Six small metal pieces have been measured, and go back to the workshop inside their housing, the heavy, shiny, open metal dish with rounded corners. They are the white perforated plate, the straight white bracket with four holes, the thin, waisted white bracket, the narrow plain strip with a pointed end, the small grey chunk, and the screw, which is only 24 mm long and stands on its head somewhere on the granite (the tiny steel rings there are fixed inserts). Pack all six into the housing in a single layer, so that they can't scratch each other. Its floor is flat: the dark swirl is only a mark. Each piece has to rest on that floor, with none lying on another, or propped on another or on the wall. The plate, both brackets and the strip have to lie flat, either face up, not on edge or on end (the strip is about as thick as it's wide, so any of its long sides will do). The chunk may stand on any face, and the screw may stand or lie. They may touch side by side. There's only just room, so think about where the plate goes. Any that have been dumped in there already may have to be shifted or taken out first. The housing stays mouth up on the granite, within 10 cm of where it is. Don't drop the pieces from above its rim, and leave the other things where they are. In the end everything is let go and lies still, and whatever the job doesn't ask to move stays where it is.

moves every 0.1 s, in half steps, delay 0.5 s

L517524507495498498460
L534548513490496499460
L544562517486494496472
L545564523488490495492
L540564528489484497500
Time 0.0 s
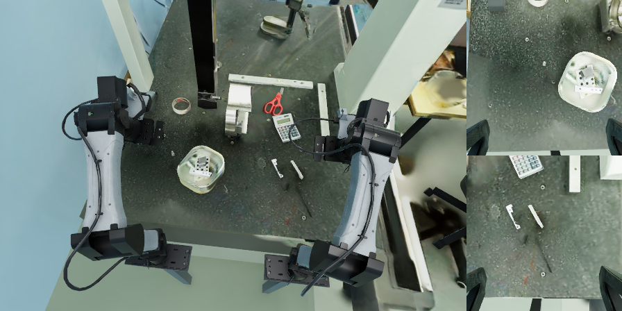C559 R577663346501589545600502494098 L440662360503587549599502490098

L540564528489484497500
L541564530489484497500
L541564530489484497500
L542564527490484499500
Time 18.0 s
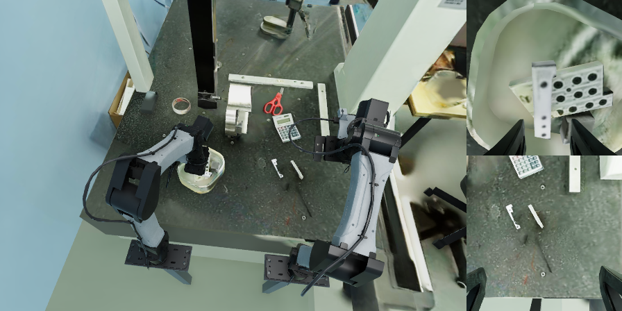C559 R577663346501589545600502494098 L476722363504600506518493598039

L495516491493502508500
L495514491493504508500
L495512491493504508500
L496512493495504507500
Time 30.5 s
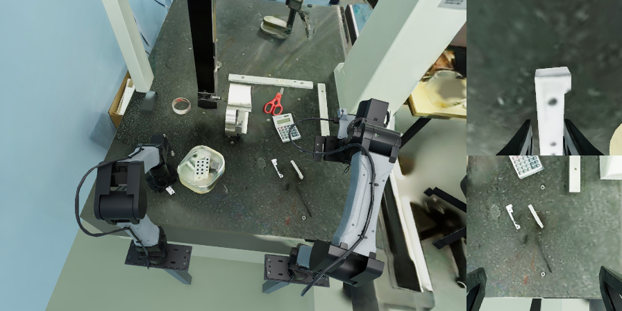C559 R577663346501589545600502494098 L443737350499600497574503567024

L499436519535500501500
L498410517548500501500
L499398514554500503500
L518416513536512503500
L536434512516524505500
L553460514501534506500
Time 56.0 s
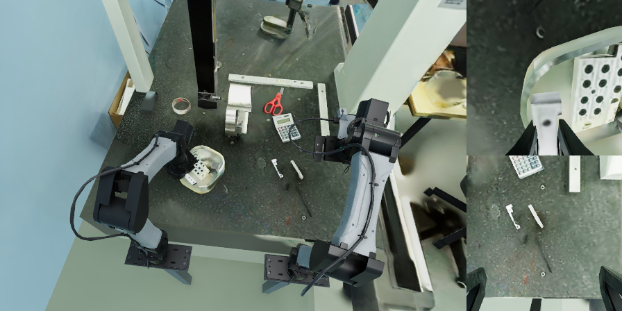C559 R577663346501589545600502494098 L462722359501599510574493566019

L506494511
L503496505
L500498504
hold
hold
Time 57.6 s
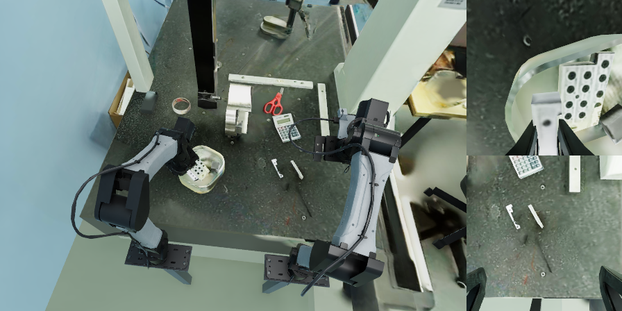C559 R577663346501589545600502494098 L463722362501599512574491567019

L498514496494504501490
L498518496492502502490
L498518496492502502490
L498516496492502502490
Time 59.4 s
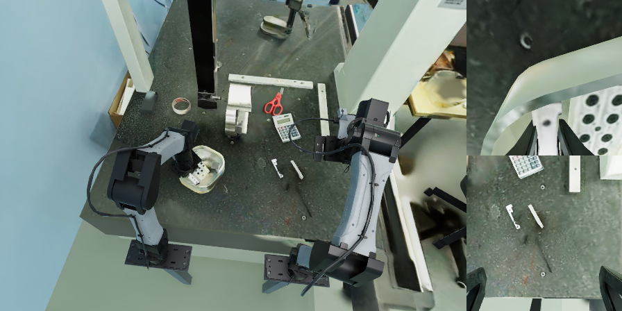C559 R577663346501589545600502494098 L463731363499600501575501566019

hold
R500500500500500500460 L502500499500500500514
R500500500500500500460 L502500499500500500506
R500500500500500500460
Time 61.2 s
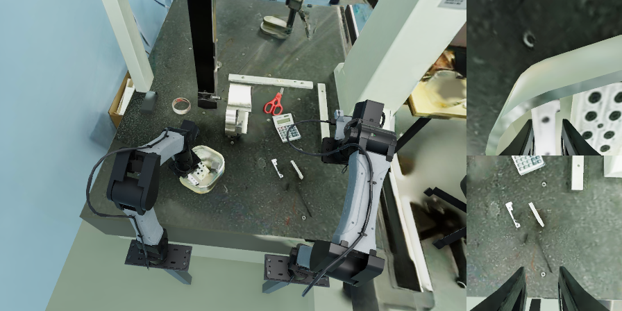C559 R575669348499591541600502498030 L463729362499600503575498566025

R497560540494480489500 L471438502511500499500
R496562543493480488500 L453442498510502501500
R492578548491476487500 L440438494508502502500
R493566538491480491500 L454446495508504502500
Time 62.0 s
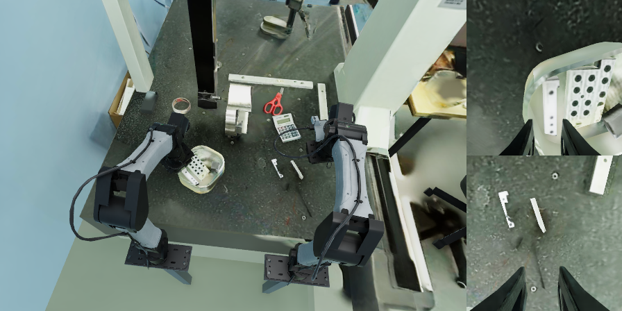C559 R573689359499595531599495516030 L456714361500599511573492568025

R493564529491480491500 L448490488507508505500
R493556529492480493500 L452494487506508506500
R494558531492480493500 L449496489506506506500
R494556526490482494500 L454492491507506505500
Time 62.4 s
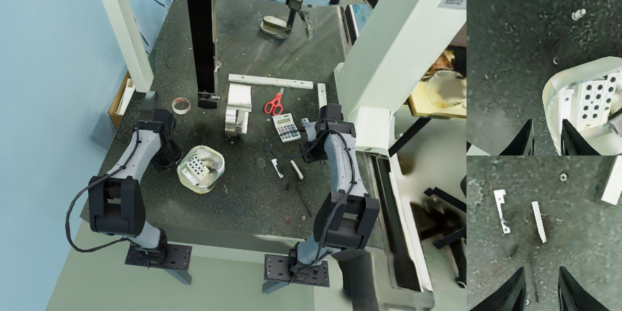C559 R572699365500597526597494525030 L447710361499599514573491568025

R495542523494484494500 L463492495509508504500
R495530521495488496500 L470492496509506504500
R496522518496490497500 L483492498508506502500
R500520516496494497500 L494492501508506502500
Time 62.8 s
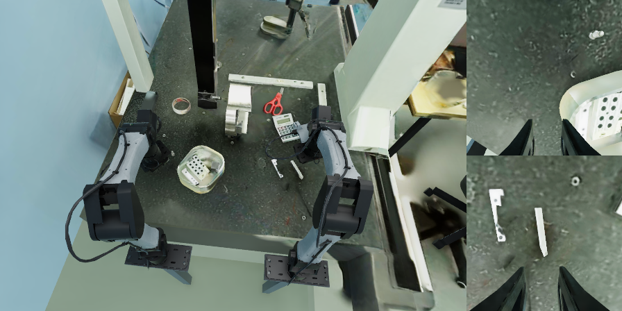C559 R571709369499598521594494534030 L438709359497599514573493568025

R500518516496494497500 L498492501507504501500
R500518513495496498500 L498492501507502501500
R500518513495496498500 L498494501507502501500
R500516512495496498500 L499492503507502501500
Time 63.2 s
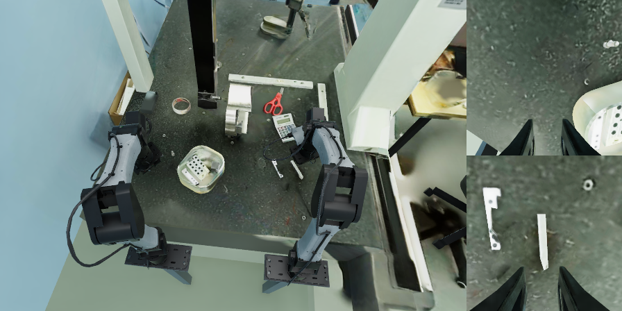C559 R570715372499598517592494539030 L433709358495599514574494567025

R499512507495496498500 L499494503507502501500
R498506505 L498494505
R499504503 L498498505
L500500504
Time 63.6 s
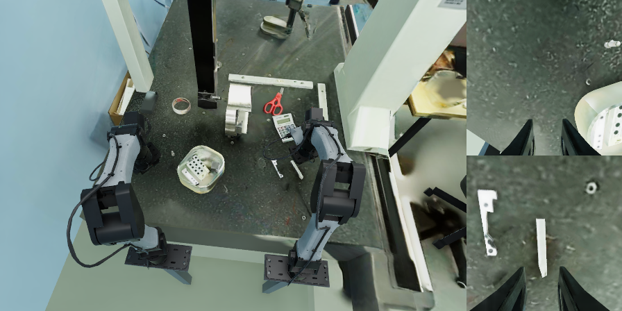C559 R570718373499599516592494540030 L433709358495599514575494566025

R497504499
R497504499
R499504498
R498504496
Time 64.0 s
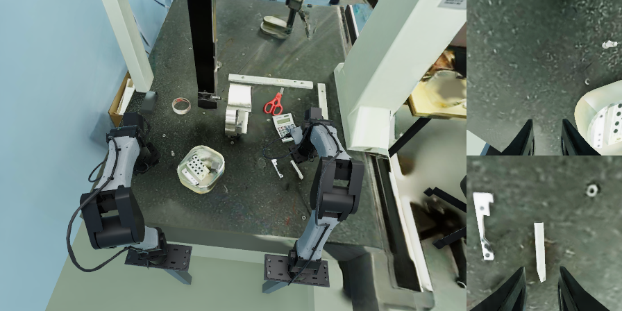C559 R571718374499599515592495540030 L432708358495598517575493566025

R500502496
hold
hold
hold
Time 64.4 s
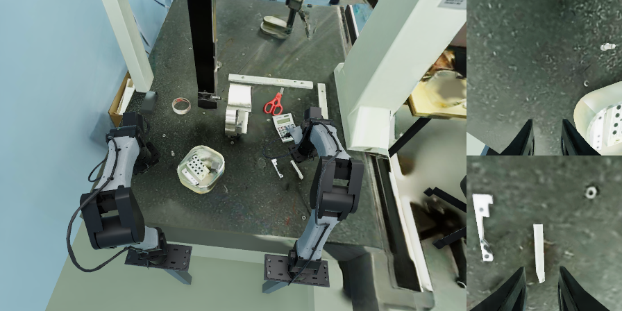C559 R570719375500599515591494541030 L432708358495598518575492565025

hold
R500526504493502499500
R501546506488502500500
R502550504487502500500
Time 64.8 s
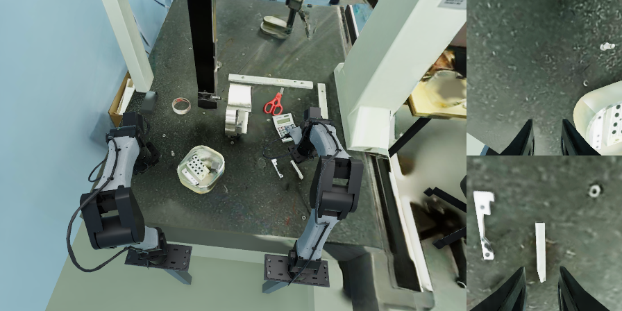C559 R570719374500599513591495541030 L432708358495598518575492565025

R502548499487502500500
R503534501491502500500
R502530504494502501500
R501528502494502501500
R501520502
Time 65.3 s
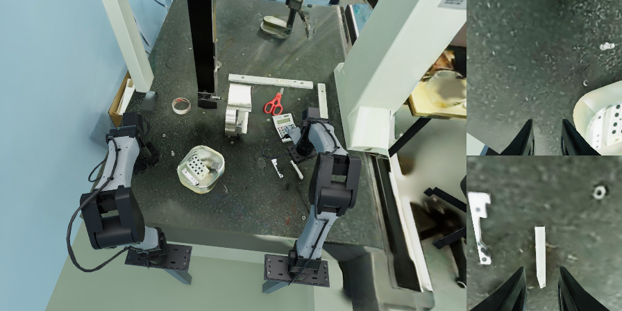C559 R570725375499600507591497542030 L432708358495598518575492565025

R501516502498502501500
R501514502498502501500
R501518502496502500500
R503516501
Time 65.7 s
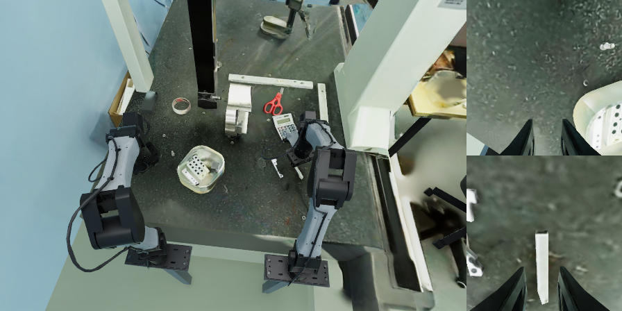C559 R570730375499600502591500542030 L432708358495598518575492565025

R503516501
R503512501498502501500
R501510502
R501508502
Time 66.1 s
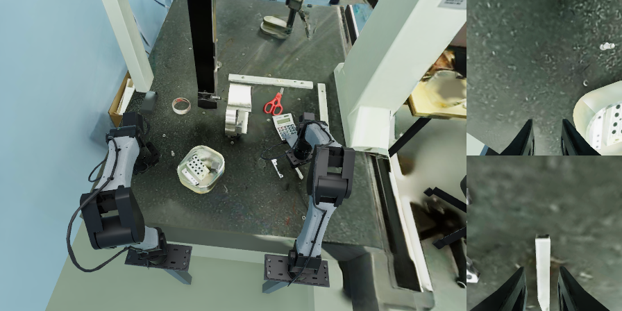C559 R570732375499600500591501542030 L432708358495598518575492565025

R503504501
hold
hold
hold
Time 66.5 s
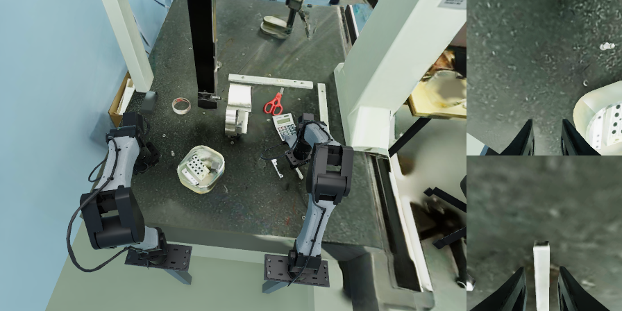C559 R570734375499600499591502542030 L432708358495598518575492565025

hold
hold
hold
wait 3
R499502498499500498471
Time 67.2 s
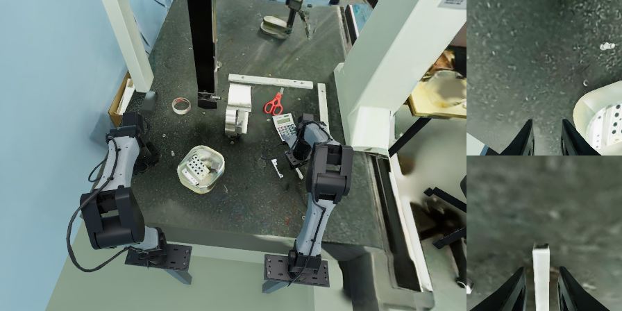C559 R570734375499600499591502542030 L432708358495598518575492565025

R499502498499500498471
R499502498500502500490
R501502497498502501491
R499502498498502501491
hold
R499474498504500500491
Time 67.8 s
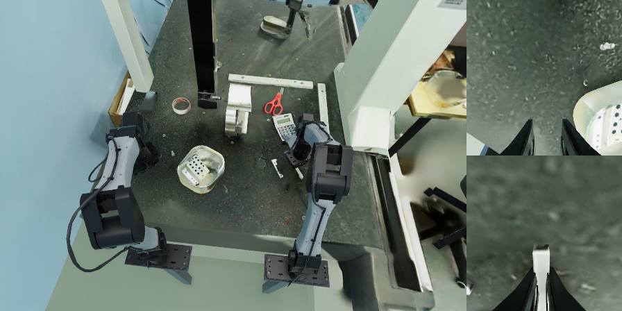C559 R570735375499600499591501542011 L432708358495598518575492565025

R499448498509500500491
R477410495509510500491
R451370490510518501491
R428374489510526501491
R412396484509530504491
R409430472503536505491
R439458472500530504491
R439466476503534505491
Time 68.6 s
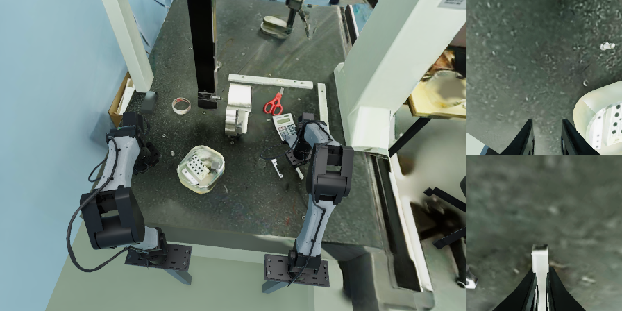C559 R569729375499600500592501538011 L432708358495598518575492565025

R432466480506536506491
R419468476507540508491
R433472477506530506491
R435476476506532506491
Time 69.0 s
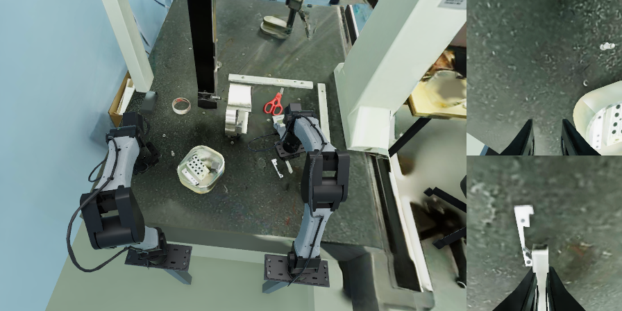C559 R554719373499600502596501527011 L432708358495598518575492565025

R432476480507536508491
R420476478508540510491
R436474483507530508491
R433474482507532508491
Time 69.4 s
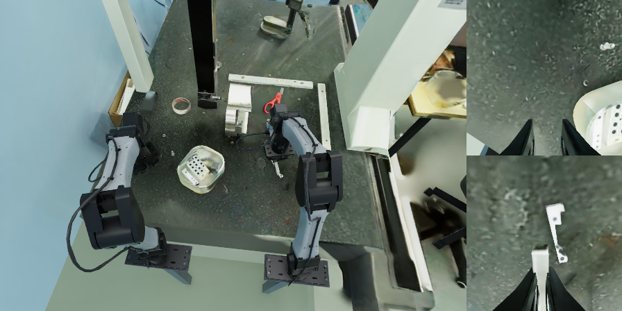C559 R543718371498600503599501513010 L432708358495598518575492565025

R432474485508536510491
R418474483508540510491
R434474488509530509491
R432474492509530509491
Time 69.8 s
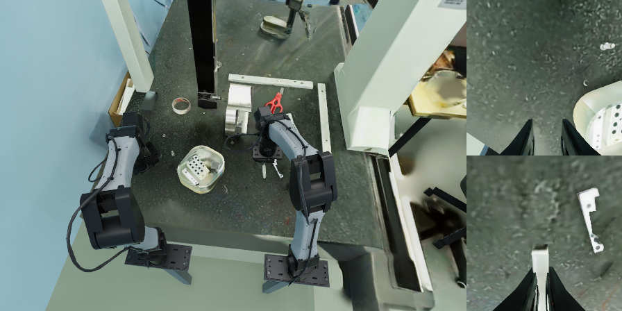C559 R532718368498600502600502498010 L432708358495598518575492565025

R429474495508534510491
R416474496508540511491
R432480496507530508491
R431492490502532508491
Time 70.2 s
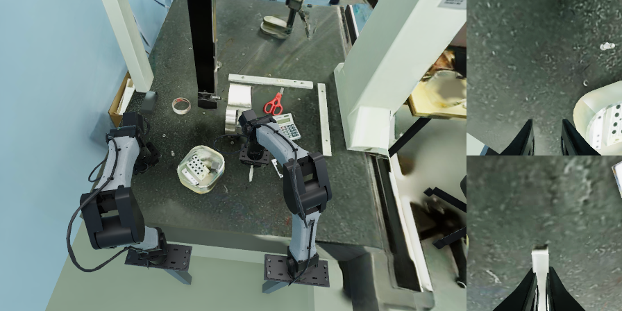C559 R521718364496600503599504483010 L432708358495598518575492565025

R431494490501534506491
R417492490502540508491
R436490492504530507491
R440490490501530506491
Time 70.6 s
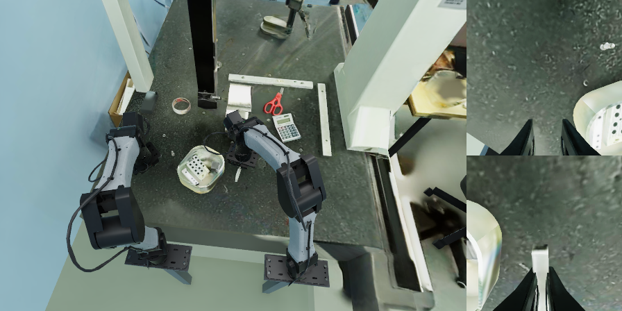C559 R509715362494600507595508470010 L432708358495598518575492565025

R448490492501530506491
R445490496503528505491
R450492491502524504491
R457490492502520504491
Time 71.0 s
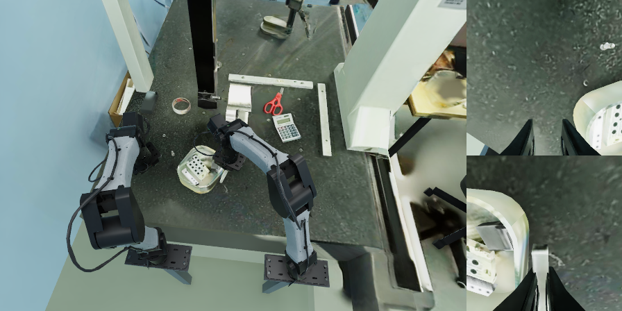C559 R497716360492599508589511456010 L432708358495598518575492565025

R470490496501518502491
R486498499500512500491
R492504502499508498491
R495510503498504496491
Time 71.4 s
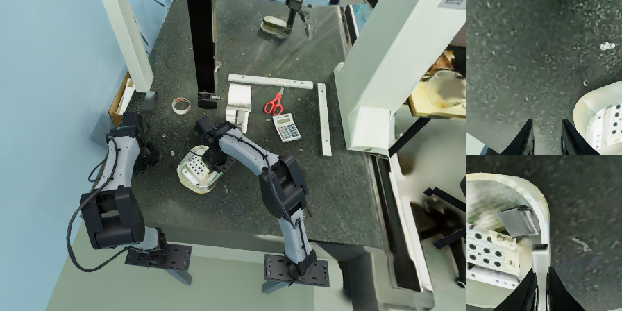C559 R489716359491599509583513445010 L432708358495598518575492565025

R494510506498500496491
R494508506498500496491
R495504503
hold
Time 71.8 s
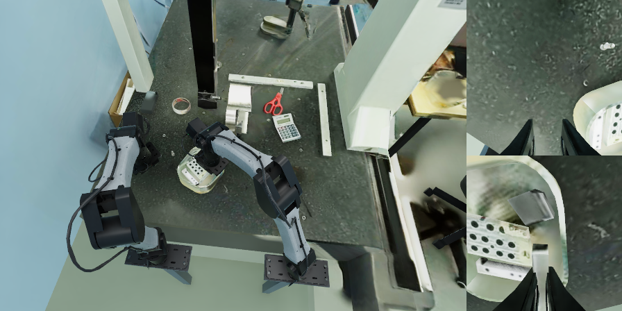C559 R485716359490599509578513439010 L432708358495598518575492565025

R499494498
R499492498
R499492498
R499492498
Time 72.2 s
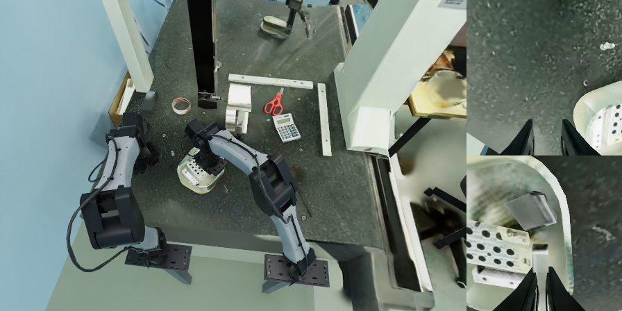C559 R484719360492599507578511438010 L432708358495598518575492565025

R500494500
R500494500
R501496502
R501496502
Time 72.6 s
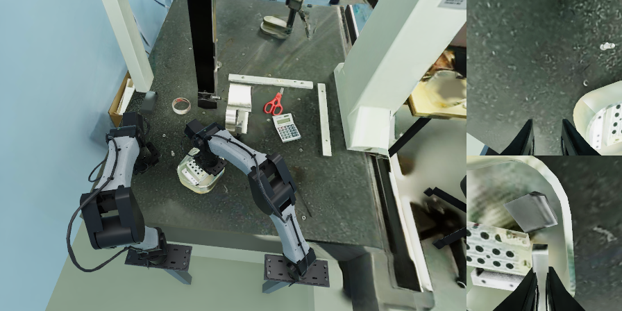C559 R484720360492599507578511438010 L432708358495598518575492565025

hold
hold
hold
R497500499500502500491
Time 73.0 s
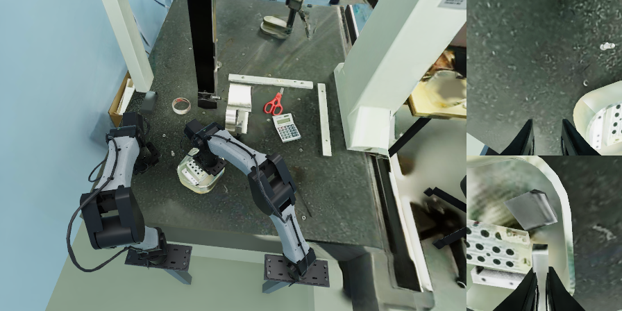C559 R484719360492599507578510438010 L432708358495598518575492565025

R495502496497504499491
R495510496
R498520496496502497491
R501536497493502495491
R501546497492502493491
R501548497491502491491
R499536498493502495491
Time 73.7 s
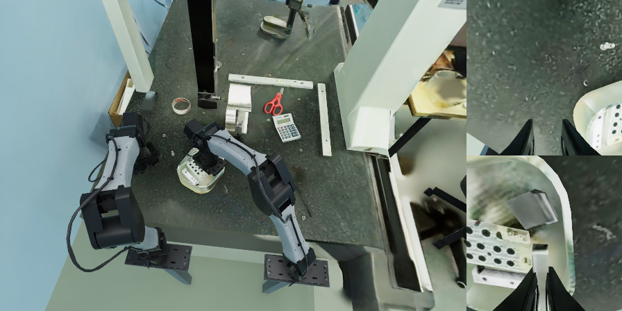C559 R483719360492599508578511438010 L432708358495598518575492565025

R500526500
R499522498496500497491
R499526498495500496491
R502530499495502496491
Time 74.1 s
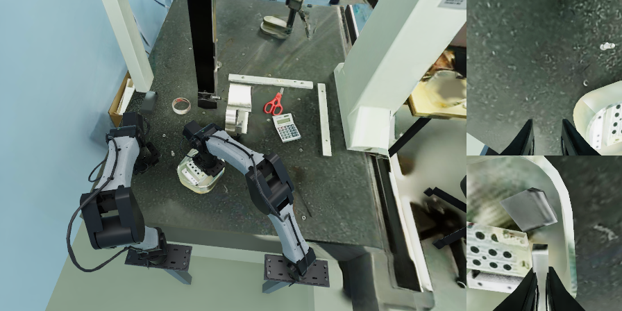C559 R484723359495600505578507437010 L432708358495598518575492565025

R502532499494502497491
R502530499495502496491
R500524500
R500520500
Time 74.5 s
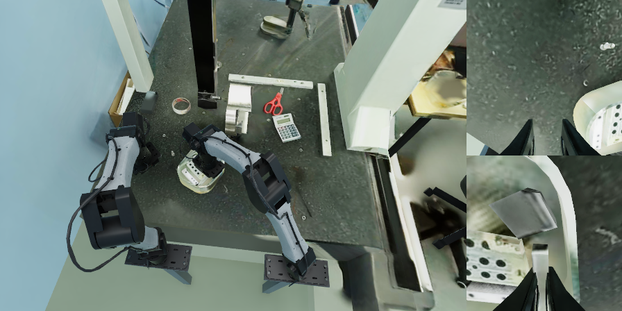C559 R483725359496600504578505437010 L432708358495598518575492565025

R500514500
R500512500
R500512500
R500512500
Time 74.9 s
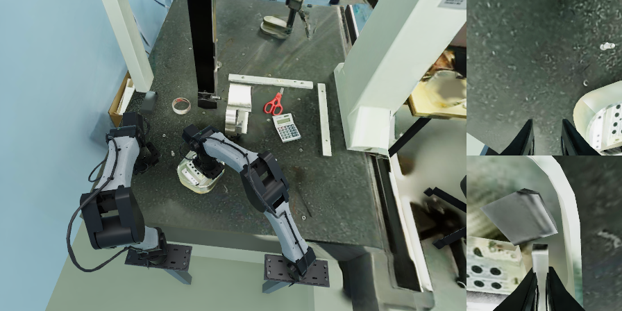C559 R484727359498600502578503437010 L432708358495598518575492565025

R500512500
R500508500
R500504500
hold
hold
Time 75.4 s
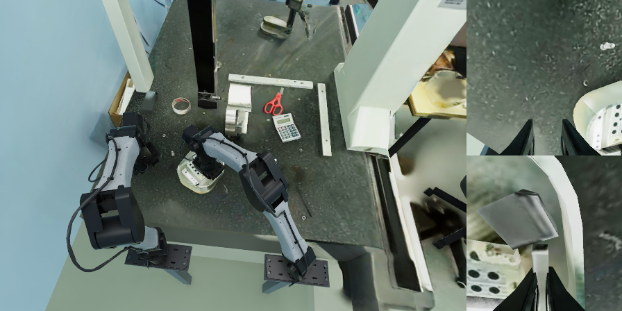C559 R484728359498600502578502437010 L432708358495598518575492565025

hold
R500500500498500501514
R500500500498500501506
hold
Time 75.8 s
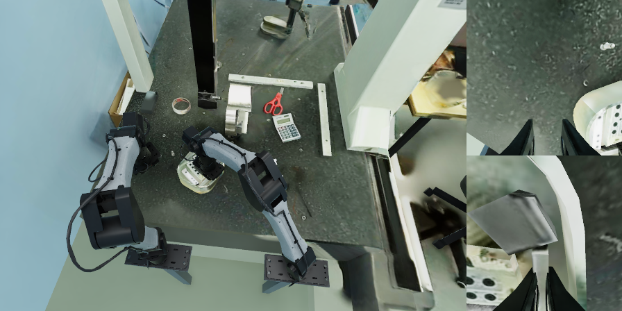C559 R484729359499600501577502437010 L432708358495598518575492565025

hold
R503502496
R503502496
R503502496
R498490496501498502500
R496476497504498503500
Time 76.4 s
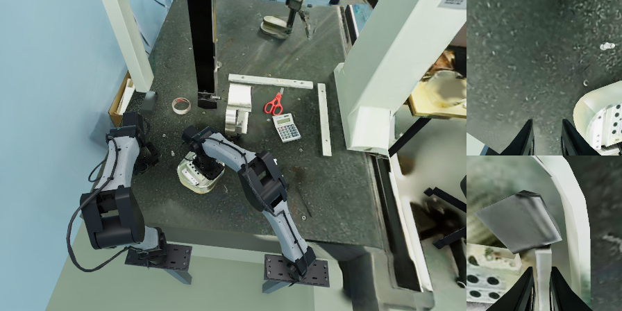C559 R483729360498600502577502437016 L432708358495598518575492565025

R496464497507498505500
R497454499508498507500
R497436499512498509500
R497420499516498512500
R497428499513500511500
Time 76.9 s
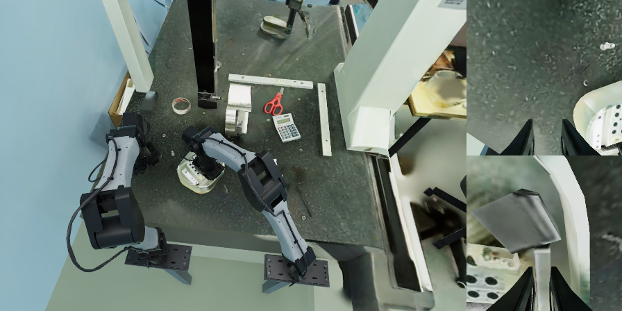C559 R483729359498600501577502437016 L432708358495598518575492565025

R501446497509500509500
R502468495505498504500
R502478495
R502478495
R500478496
R501478497
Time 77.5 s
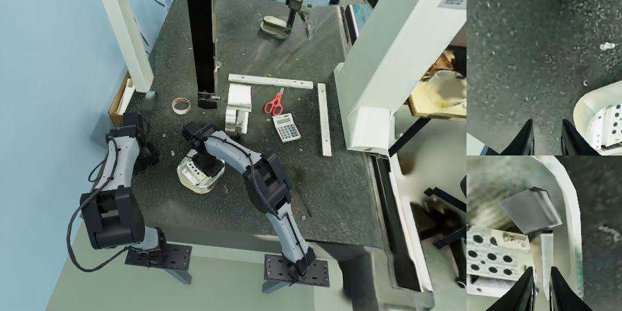C559 R483722360494600506577509437016 L432708358495598518575492565025

R501480497
R499488498
hold
R499506498
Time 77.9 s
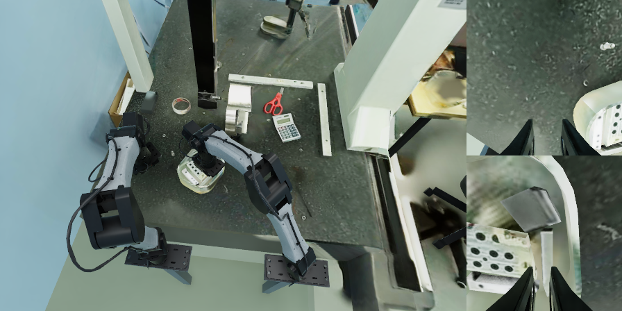C559 R483721360494600505577508437016 L432708358495598518575492565025

R499506498
R499506498
R500504500
R500504500
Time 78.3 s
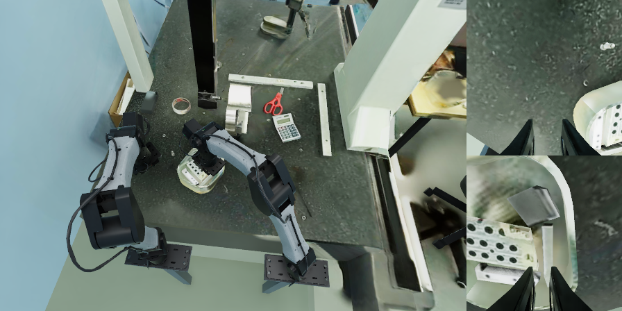C559 R483718360492599507577511437016 L432708358495598518575492565025

R500504500
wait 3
R526492506504490498500
R554480511510478497500
R560472515511474499500
R571462530518470499500
R576464538521464500500
R567478532520468498500
R572484531520464496500
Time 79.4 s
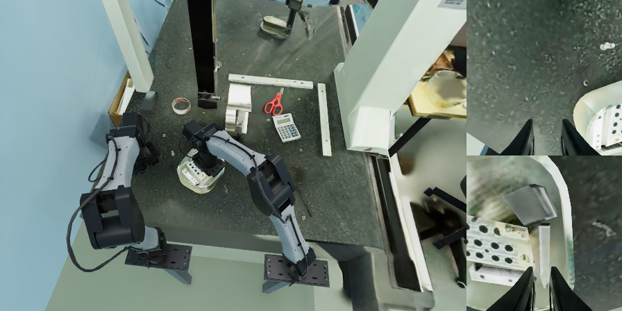C559 R485720357494600505581508441016 L432708358495598518575492565025

R574486535522460495500
R564486534520464496500
R569482540522464495500
R572482540524460494500
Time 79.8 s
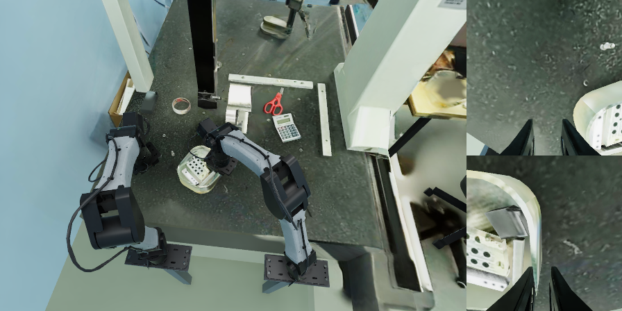C559 R498717359493599508588510454016 L432708358495598518575492565025

R565486535520466496500
R570484537522464495500
R573484538524460494500
R564486534521464493500
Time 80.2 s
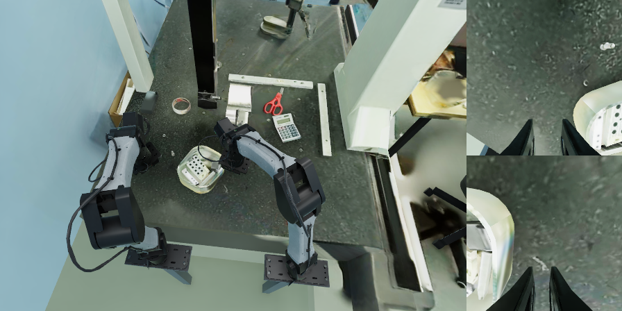C559 R509717361493599512595510470016 L432708358495598518575492565025

R568482536521462493500
R571482539523460492500
R563486532521464493500
R568484533521462493500
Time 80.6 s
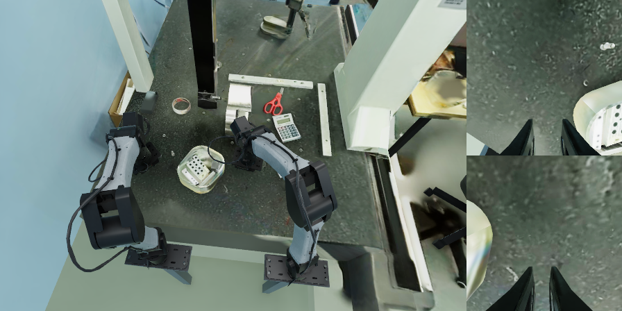C559 R521717363493598516599509487016 L432708358495598518575492565025

R568484536523458492500
R557484533521464493500
R557484533519466494500
R547484531519468494500
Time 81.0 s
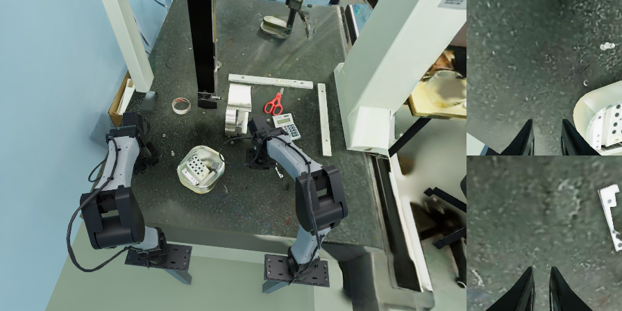C559 R533717365494598521600506504016 L432708358495598518575492565025

R541484530518470495500
R538484525516474496500
R530482525517478498500
R515490524512486500500
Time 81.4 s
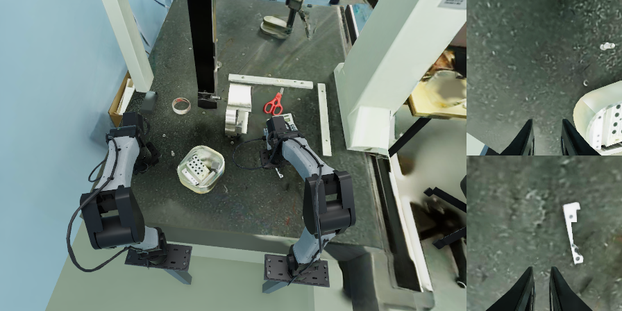C559 R544717368495597525598500520016 L432708358495598518575492565025

R506496524509492500500
R500502525505496502500
R498508526
R499512528502500504500
